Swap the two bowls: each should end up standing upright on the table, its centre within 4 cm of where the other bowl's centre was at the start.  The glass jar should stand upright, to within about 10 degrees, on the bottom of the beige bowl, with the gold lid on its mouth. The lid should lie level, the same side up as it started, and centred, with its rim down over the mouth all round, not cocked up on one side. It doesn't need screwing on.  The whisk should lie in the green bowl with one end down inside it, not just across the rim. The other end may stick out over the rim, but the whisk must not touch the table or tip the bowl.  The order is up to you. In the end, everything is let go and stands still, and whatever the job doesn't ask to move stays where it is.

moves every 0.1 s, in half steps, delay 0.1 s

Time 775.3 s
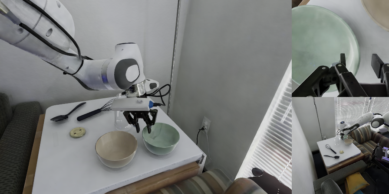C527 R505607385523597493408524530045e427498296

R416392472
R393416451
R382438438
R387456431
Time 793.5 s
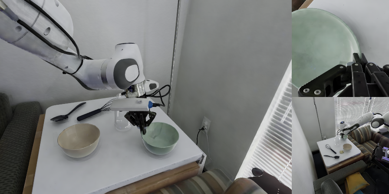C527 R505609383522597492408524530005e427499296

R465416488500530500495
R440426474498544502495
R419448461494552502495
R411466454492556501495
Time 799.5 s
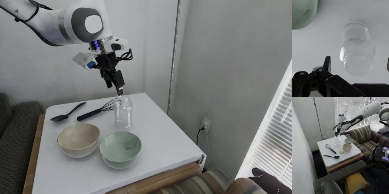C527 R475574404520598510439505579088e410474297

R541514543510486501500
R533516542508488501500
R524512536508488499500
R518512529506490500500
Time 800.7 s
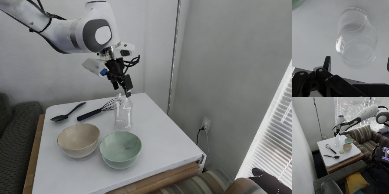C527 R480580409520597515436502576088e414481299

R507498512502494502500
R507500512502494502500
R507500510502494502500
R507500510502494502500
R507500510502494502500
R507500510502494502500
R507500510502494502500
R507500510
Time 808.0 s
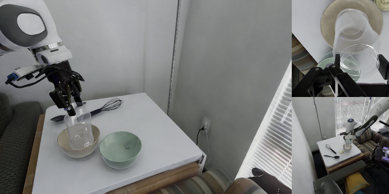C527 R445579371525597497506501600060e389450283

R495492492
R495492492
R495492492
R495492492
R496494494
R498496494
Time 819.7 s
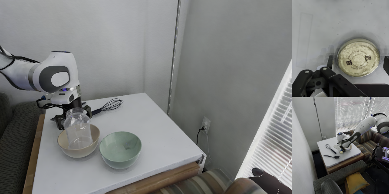C527 R431624395505600493573501568069e392491308

R501502508500506500460
R500502506500506500460
R500502504500504500460
R500504504500504500460
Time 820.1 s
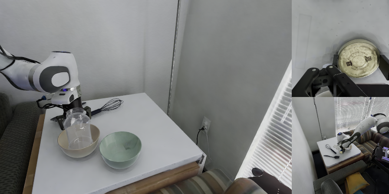C527 R431624396505600493573501568066e392492308

R500504504
R500504504
R500502504
R500502504
R502490506
R505480510
R509446515500500500490
R515414521
R519380519498482500490
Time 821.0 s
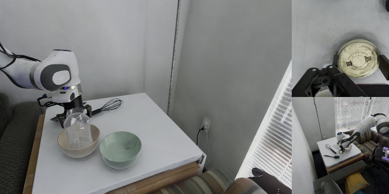C527 R431620398505600494574500568066e392490308

R525356514498468498490
R528344498498454498490
R531342482496448498490
R529350454496446498490
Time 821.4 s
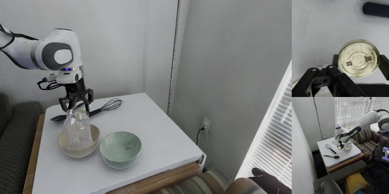C527 R435600403506600497561499579066e393481304

R525358430494446498490
R520372402494444498490
R514382383494444498490
R508406373496448500490
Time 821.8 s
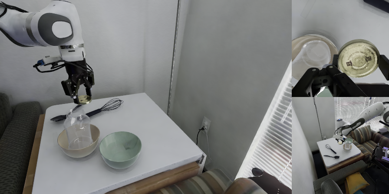C527 R441580397508600497538500593066e394467297

R502426374498454500490
R500444386500458500490
R496464412502468498490
R495484424502474498490
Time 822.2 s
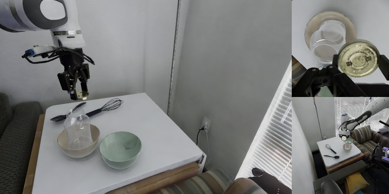C527 R443571383507600496520502598066e395454287

R496498434504478498490
R498506440504480498490
R500506446504482496490
R503502452502484496490
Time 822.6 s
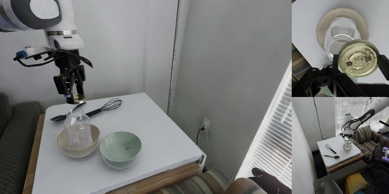C527 R443572375506600497512502599066e394449282

R501498462502486496490
R500500472504490496490
R499504480504492496490
R499508484504492496490
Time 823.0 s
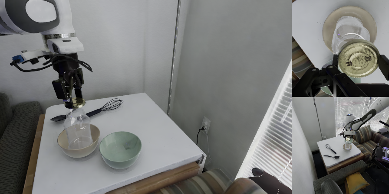C527 R443573372507600497509502600066e395448280

R501510486504492496490
R503506488504494496490
R503502490504494496490
R503500492504494496490
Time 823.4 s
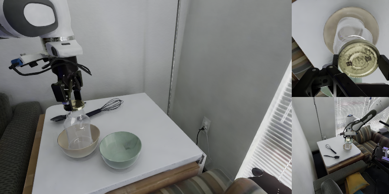C527 R443575371507600497508502600066e395448280

R504498494504494496490
R504498494502494496490
R503498492502494496490
R503498492502496496490
R505498492502496496490
R505498492502496496490
R505498492502496496490
R503498492502496496490
R503498492502496496490
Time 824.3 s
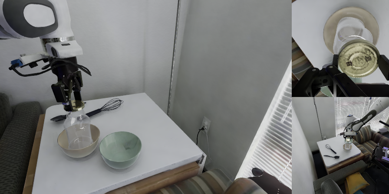C527 R443575371507600497507502600066e395448280

R504496494
R502496494
R502496496
R502496496
R502496496
R502496496
R502496496
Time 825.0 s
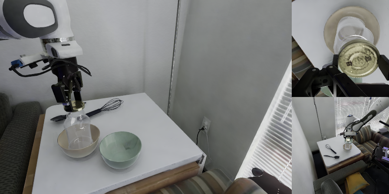C527 R443575371507600498507502600066e395448280

R502496494
R500494494
R498494494
R498494496
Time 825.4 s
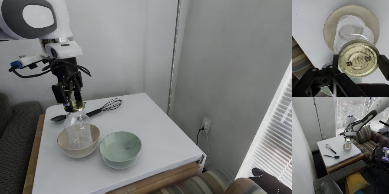C527 R444575371508600498506501600066e395448280

R500496498
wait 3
R500504498
R502510498
R502516498
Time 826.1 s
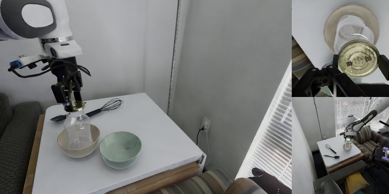C527 R443575370508600498506501600066e395447280

R502522500
R502520502
R502522504
R502526506
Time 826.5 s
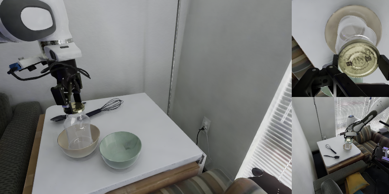C527 R443576370508600499506501600066e395448280

R504524506
R504528506
R505530508
R505524508
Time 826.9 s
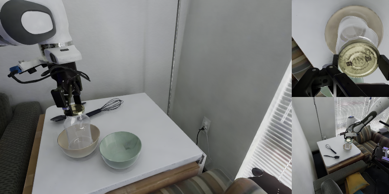C527 R443578369509600499506501600066e395448280

R505520508
R504518504
R502518504
R502518504
R502516504
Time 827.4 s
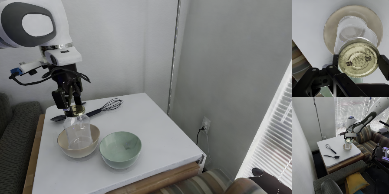C527 R443579370509600499506500600066e395448281

R502514506
R502514506
R502514506
R504514506
R504512506
R504512506
R502512506
R502512506
R502512506
R502512506
R502512506500500502516
R502512506500500502516
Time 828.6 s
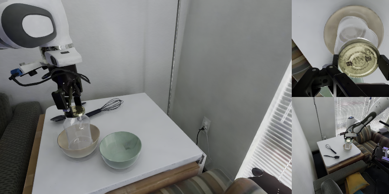C527 R443580370509600499506501600066e395449281

R503508508500500502516
R503506508500500502510
R503504508
R503502510
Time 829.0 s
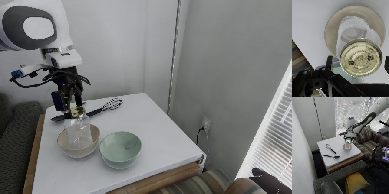C527 R444581369509600498506501600082e395449281

R503502510
R501502510
R501502510
R501502510
R501502510
R501490510
R501478510
R501450520502496500500
R500424528502494498500
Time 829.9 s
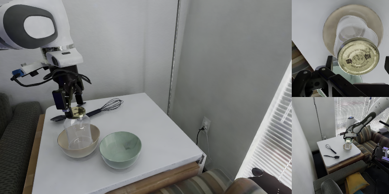C527 R444579371509600500505500600082e395449281

R497432550502486496486
R494448567501480492486
R493470579501474488489
R494490557499480490500
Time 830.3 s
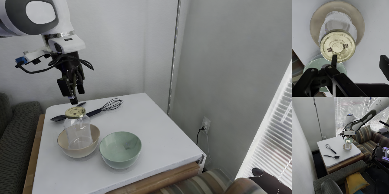C527 R444570381512599506497495600067e395449282

R498510562499480488489
R505522572501478486489
R508526590503474482492
R507522574503478486500
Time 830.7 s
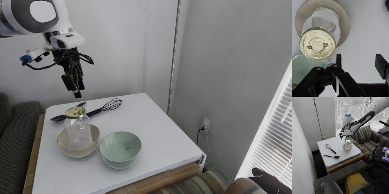C527 R443571390516598509486493599056e394453286

R505528578503478486488
R506530584505476484488
R506534596507472482491
R505528576505478486500
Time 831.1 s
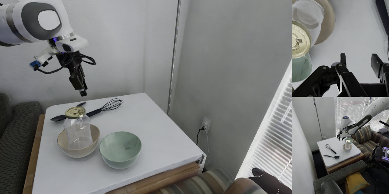C527 R443575401520597514474492596044e395459292

R505536576505478486500
R505540580507474484500
R506544590509472481500
R503536572505478486500
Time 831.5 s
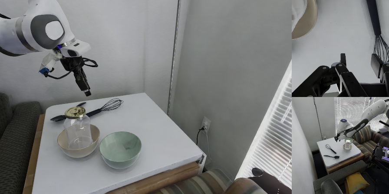C527 R444580411524595520463490592044e395467297

R503544572505478484500
R501550574507474484500
R501558582509470481500
R500548564507478485500
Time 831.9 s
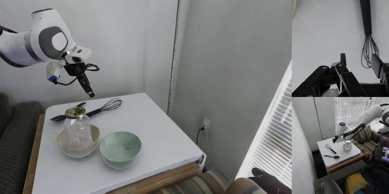C527 R444587420527593526452489587044e395476302

R500558560507476484500
R500564560507474484500
R498570560509472481500
R499558550507478485500
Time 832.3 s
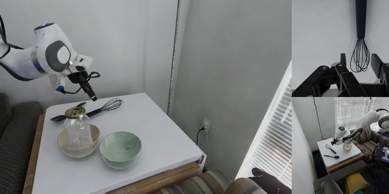C527 R443597427529590533442490580044e396486306

R503556540505482488500
R504548532505486488500
R506540528505488490500
R504536526503490490500
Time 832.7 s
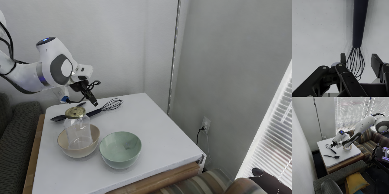C527 R442605430529588537436490576044e397494308

R503530522503492490500
R503524522501492492500
R503514518501494492500
R501512516501494492500
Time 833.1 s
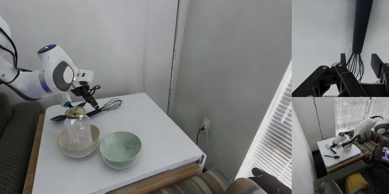C527 R442610431530588538434490575044e397499309

R501512514502496494500
R501516512502496494500
R501518512502496494500
R503514512502496494500
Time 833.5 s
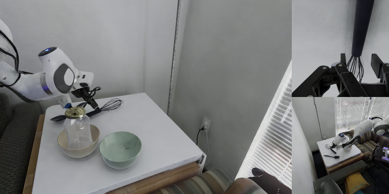C527 R442612432530588538434490574044e397502309

R503508512502496494500
R503502512502496494500
R503498510502496494500
R503496510502498494500
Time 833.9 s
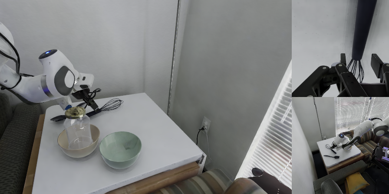C527 R442613432530587538433490574044e397503309

R502498506
R500500506
R498500504
R496500504
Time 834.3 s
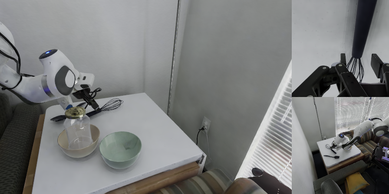C527 R443613433530587539433491574044e397504309

R496500504
R496500504
R496500504
R496500504
R496500504
R498500504
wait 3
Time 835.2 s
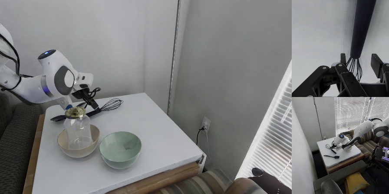C527 R442613433531587539432492573044e396504310

hold
hold
hold
hold
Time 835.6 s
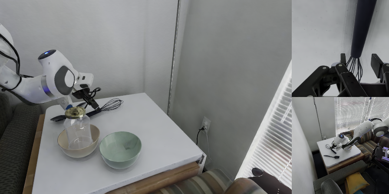C527 R443613433532586539433492573044e396504310

hold
R500508504500498500500
R503516510500496500500
R503530512500494500500
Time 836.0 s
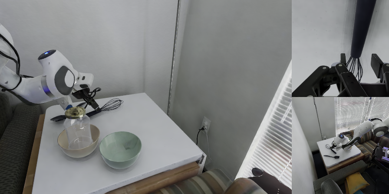C527 R443614434532586539433491573044e397506310

R505542514500492500500
R505544512498492502500
R505542512498492502500
R505526510498494502460
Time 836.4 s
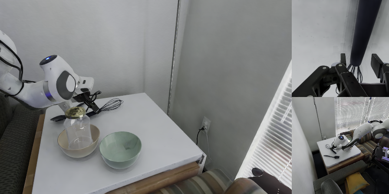C527 R443619435531586540431491572044e397511310

R505512508498494502460
R502502506498496502460
R502498502498496502469
R500498500496496502477
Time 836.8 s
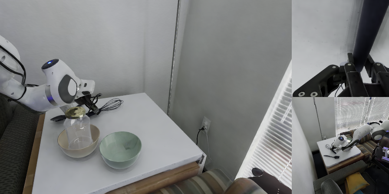C527 R443621436531586541431491572022e398515309

R502500500496496502477
R502500500496496502477
hold
hold
hold
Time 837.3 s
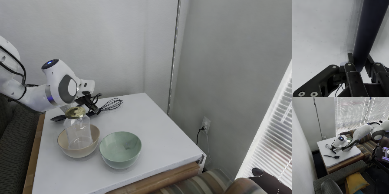C527 R443621436531586541431491571022e398515309

hold
R502486498
R498472498
R506438494
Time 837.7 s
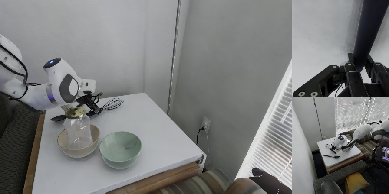C527 R444620436530586541430491570022e399514309

R513404485
R543388461490502507490
R570384433483502511490
R577406417481500513490
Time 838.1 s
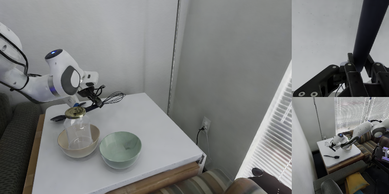C527 R448610437530586541429491570022e401508308

R570426409481500515490
R552448408481500515490
R523470424485500513490
R513474425487500513490
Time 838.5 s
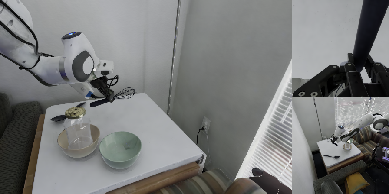C527 R464598428526590535430493571022e410495304

R515472421487500513490
R524468412485500513490
R521468422487500511490
R518466417487500511490
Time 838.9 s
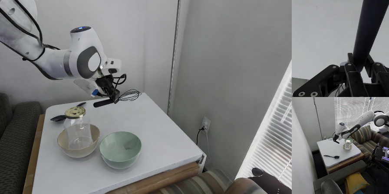C527 R471594419522593530430494571022e415488300

R514466409487500511490
R515468399487500513490
R506472413489500511490
R504472406489500511490
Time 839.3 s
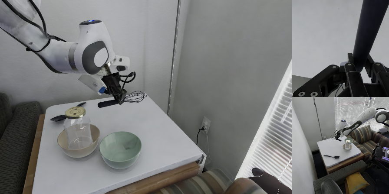C527 R478591410519595525430495571022e419482296

R497470400487500513490
R497470388485502513490
R492472404489502511490
R487472399489502511490
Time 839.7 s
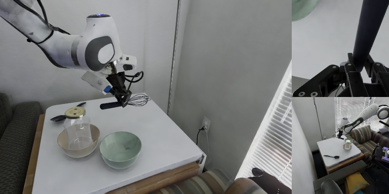C527 R482588399515597520430496571022e421475291

R479474393487502511490
R476474381487502513490
R475476397489502511490
R469476394489502511490
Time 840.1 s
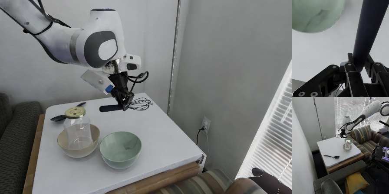C527 R483585388511598516430497571022e422468286

R462476388489502511490
R458478381487502513490
R459478397491502511490
R455480395491502511490
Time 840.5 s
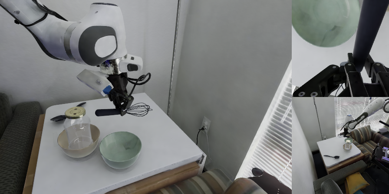C527 R482584376507599510429498571022e422461281

R449482391489502511490
R442484384487502511490
R447484401491504509490
R441486400491504509490
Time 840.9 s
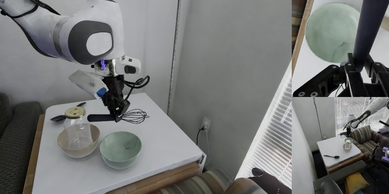C527 R478583364503600505429499570022e420456276

R435490396491504509490
R430492388489504511490
R439492404491504509490
R442508412494504506490
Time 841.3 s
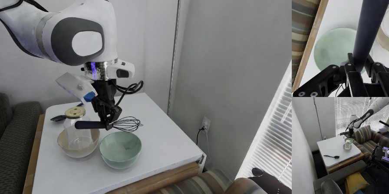C527 R471583353500600500429500570022e417451272

R443524422496504506490
R445534427498504504490
R456530443
R469530458
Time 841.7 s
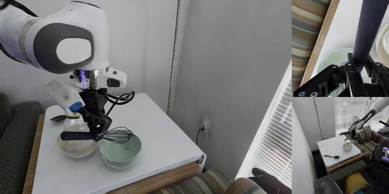C527 R465589345497600497428500570022e416449270

R482526471504506500490
R489524479504506500490
R493526484504506500490
R495526486504506498490
